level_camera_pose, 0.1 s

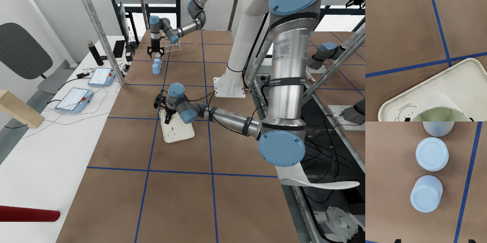R -250 747 1241, -8 98 -18, 99 10 8, 88. L -97 755 568, -21 96 20, 25 -14 96, 76. Camera 914, -1 82 58, 100 1 0
R438687560492598482599510508088 L476689392479596520525486596076

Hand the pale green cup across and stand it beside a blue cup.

R443672555487594468596520518088 L476675409465585540542476587036
